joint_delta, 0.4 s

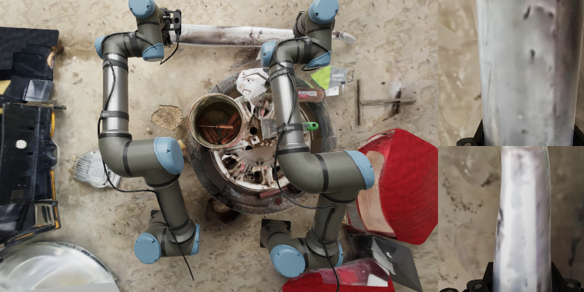R joints -80 -151 -40 -68 87 99, 913 -273 58, 17 -4 -98, -98 0 -17, 53. L joints -80 -152 -41 -67 88 99, 911 279 39, 16 -4 -99, -99 -1 -16, 74. Camera 479 -12 990, -7 4 -100, 7 -100 -4

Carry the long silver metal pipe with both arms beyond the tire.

R501505502493500500526 L501509493503496500514
